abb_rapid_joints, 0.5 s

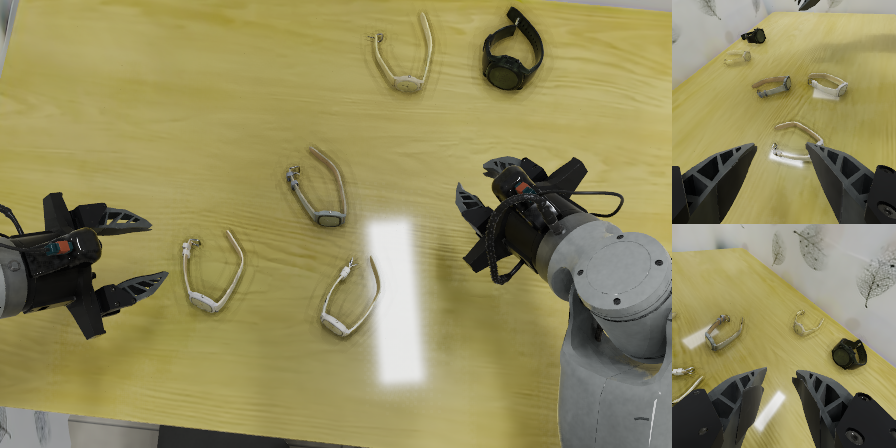R joints -105 -80 102 -134 -34 43 69, 386 -165 133, 64 41 -65, 66 -73 18, 32. L joints 118 -47 -110 -125 -3 23 -69, 306 191 116, 33 -65 -68, -93 -35 -11, 49. Camera 89 -16 988, 28 1 -96, 2 -100 0
T_ROB_R: MoveAbsJ [-104.9,-80.2,102.0,-133.5,-34.4,43.0,69.2], vmax, fine, tool0;
T_ROB_R: g_MoveTo 31.8;
T_ROB_L: MoveAbsJ [118.0,-47.1,-109.6,-124.9,-3.0,23.3,-69.1], vmax, fine, tool0;
T_ROB_L: g_MoveTo 49.2;

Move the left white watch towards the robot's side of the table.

T_ROB_R: MoveAbsJ [-106.3,-76.2,90.0,-137.8,-39.1,41.7,70.7], vmax, fine, tool0;
T_ROB_R: g_MoveTo 11.1;
T_ROB_L: MoveAbsJ [122.4,-46.4,-111.5,-123.1,-3.8,11.8,-69.9], vmax, fine, tool0;
T_ROB_L: g_MoveTo 41.6;
